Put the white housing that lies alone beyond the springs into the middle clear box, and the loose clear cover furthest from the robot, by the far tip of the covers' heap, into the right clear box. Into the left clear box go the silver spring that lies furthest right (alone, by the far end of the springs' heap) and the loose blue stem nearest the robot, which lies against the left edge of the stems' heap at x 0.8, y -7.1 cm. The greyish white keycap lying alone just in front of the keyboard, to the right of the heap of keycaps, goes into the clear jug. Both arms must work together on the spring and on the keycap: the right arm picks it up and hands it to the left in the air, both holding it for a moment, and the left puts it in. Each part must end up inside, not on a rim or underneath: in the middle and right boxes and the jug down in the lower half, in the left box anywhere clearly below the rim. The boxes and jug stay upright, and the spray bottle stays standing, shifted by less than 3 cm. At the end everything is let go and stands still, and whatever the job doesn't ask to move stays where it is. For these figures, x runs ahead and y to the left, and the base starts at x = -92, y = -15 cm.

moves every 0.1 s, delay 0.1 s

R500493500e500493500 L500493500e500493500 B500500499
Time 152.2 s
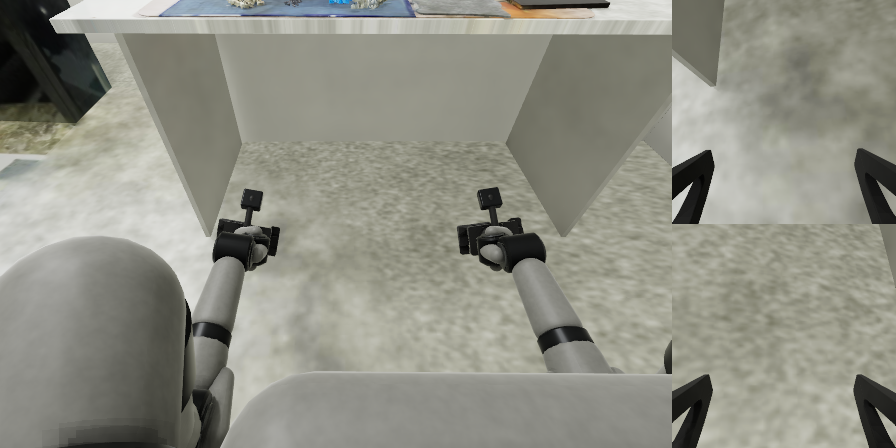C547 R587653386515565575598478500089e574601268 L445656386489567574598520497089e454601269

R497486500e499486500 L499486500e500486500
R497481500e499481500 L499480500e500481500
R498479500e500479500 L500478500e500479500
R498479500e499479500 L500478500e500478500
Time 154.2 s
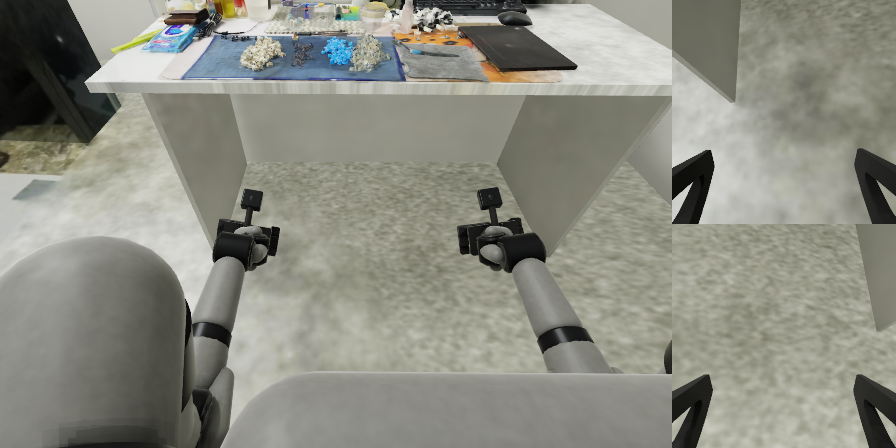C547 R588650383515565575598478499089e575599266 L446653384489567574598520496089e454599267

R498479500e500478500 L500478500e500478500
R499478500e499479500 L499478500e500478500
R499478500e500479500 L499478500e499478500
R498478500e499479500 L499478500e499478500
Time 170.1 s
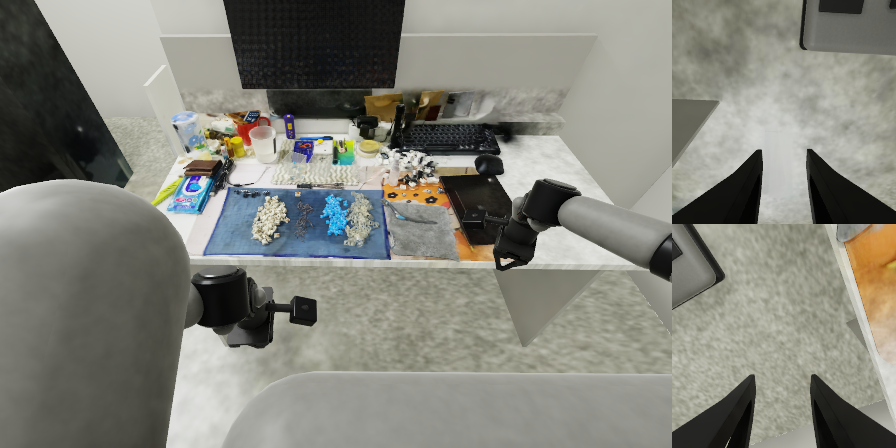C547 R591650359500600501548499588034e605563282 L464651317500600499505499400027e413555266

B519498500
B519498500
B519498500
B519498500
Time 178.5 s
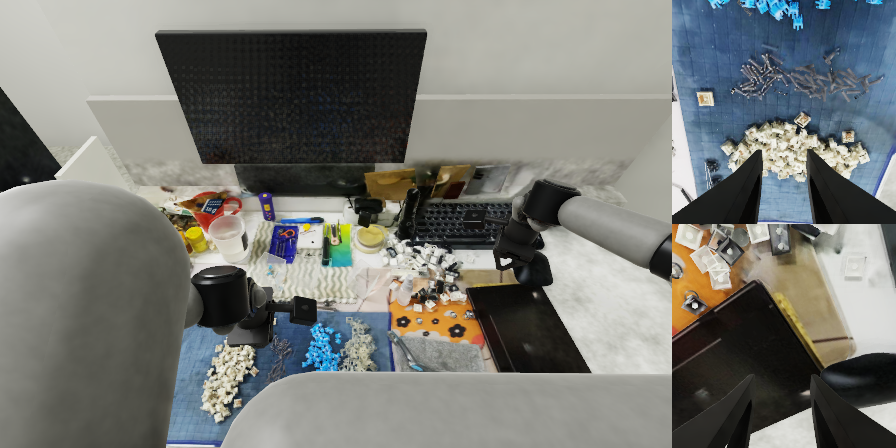C548 R590652361500600501547499588034e604564284 L463652318500600499505499400027e412556267

B520499500
B520499500
B519499500
B519498500
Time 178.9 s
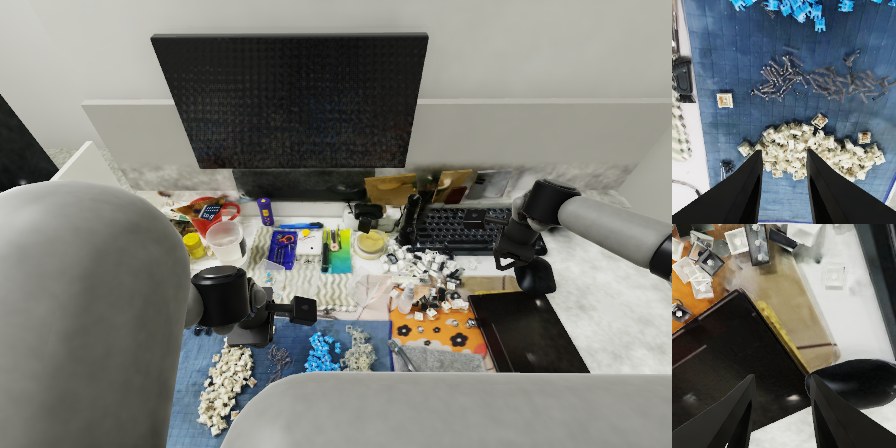C548 R589649361500600501547499588034e604561284 L463650317500600499506499400027e413554266

B519498500
B519498500
B519498500
B519498500
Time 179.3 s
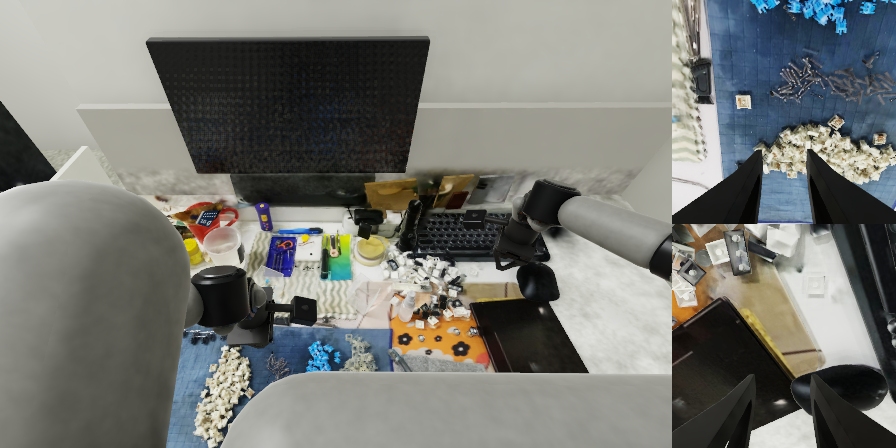C547 R591651366500600501547499588034e606563289 L465652322500600499506499400027e415555271

B519498500
B519498500
B519498500
B519498500
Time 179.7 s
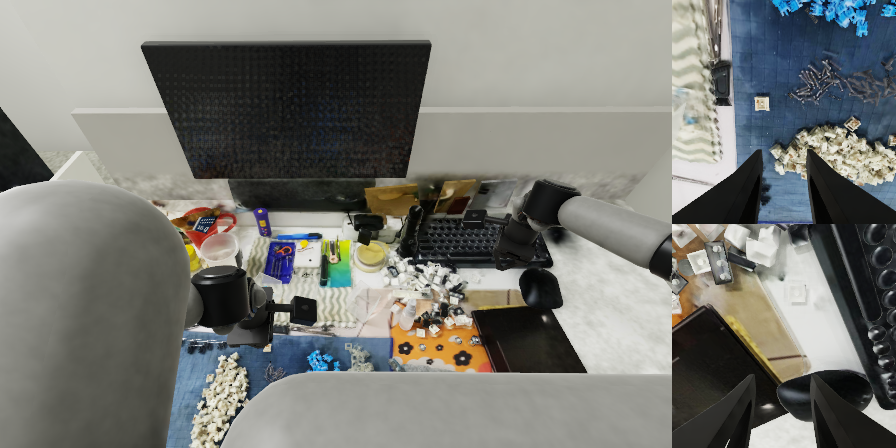C547 R593650360500600501547499588034e608563283 L466651316500600499506499400027e416555266

B519498500
B520499500
B520499500
B520499500
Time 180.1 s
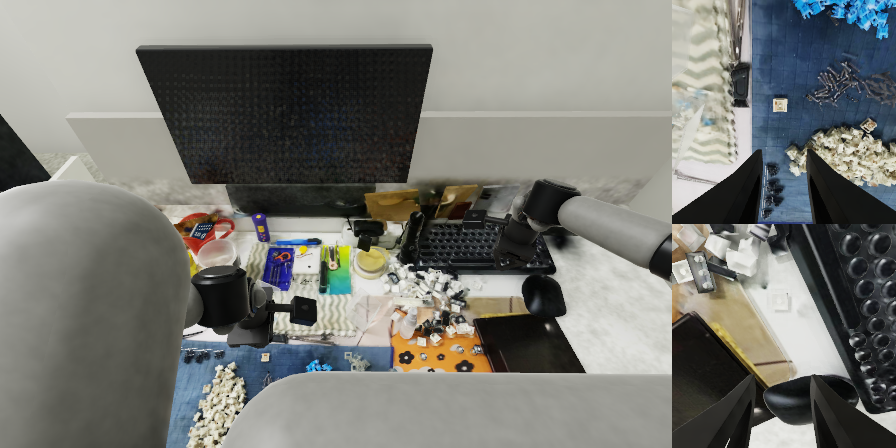C547 R598651360500600501548499588034e612564283 L471652318500600499505499400027e420556268

B519498500
B519498500
B519498500
B519498500
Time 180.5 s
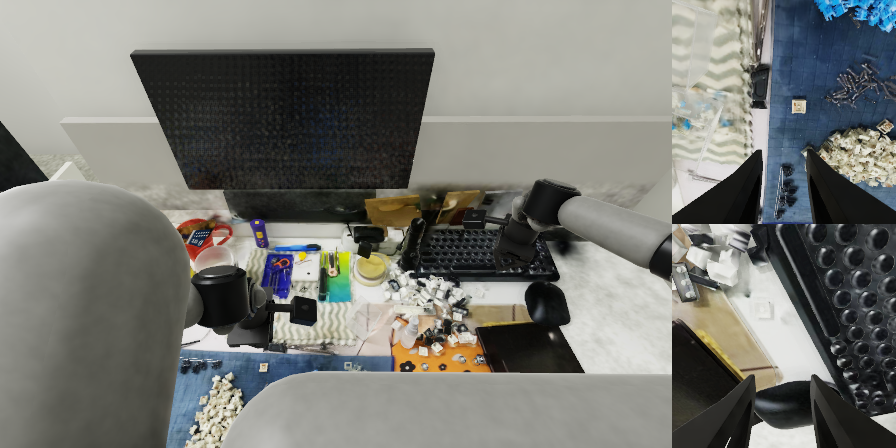C548 R589652355500600501548499588034e602565277 L461653313500600499505499400027e410557262

B514499500
B509499500
hold
hold
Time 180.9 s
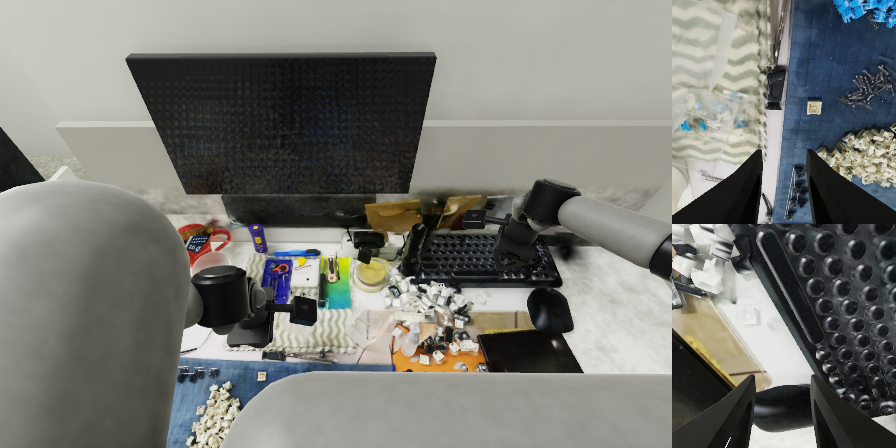C548 R596651360500600501547499588034e611563283 L469652317500600499505499400027e419556266

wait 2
L498512492
L496524484
L495522484
L496523484
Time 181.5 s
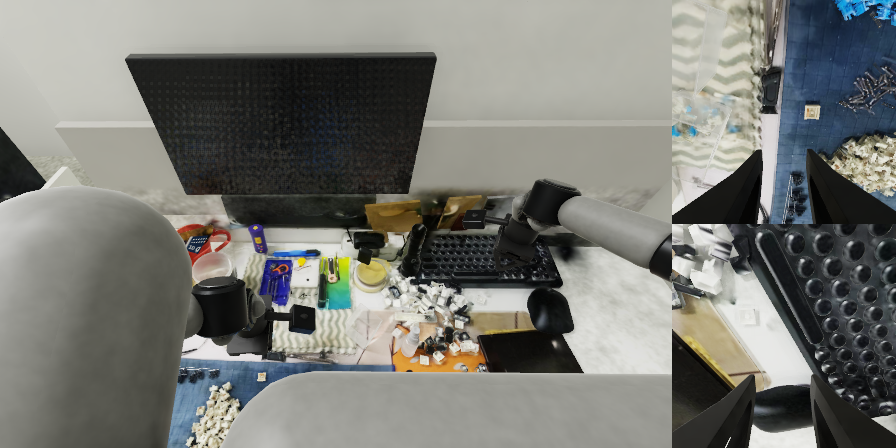C548 R596651360500600501547499588034e611563283 L468658313501600498506498400027e419558265

L496525487
L495522487
L498518490
L499517496
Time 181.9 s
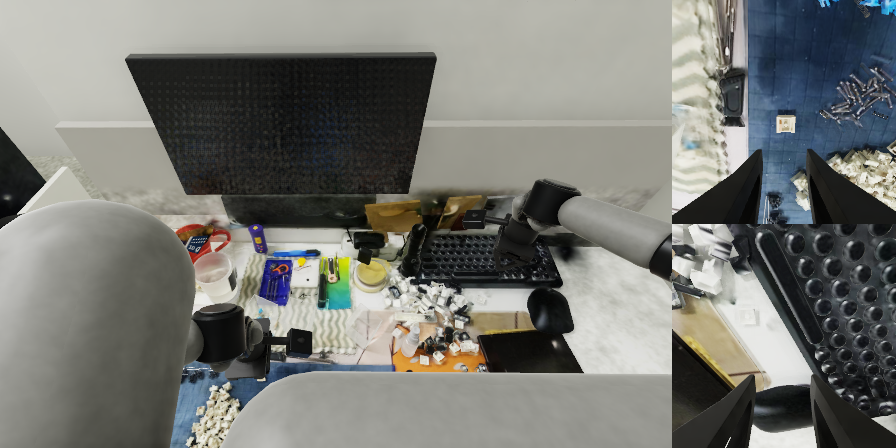C548 R596651360500600501547499588034e611563283 L467666309501600499505499400027e420562263

L499512498
L500511499
L500511503
L499511502
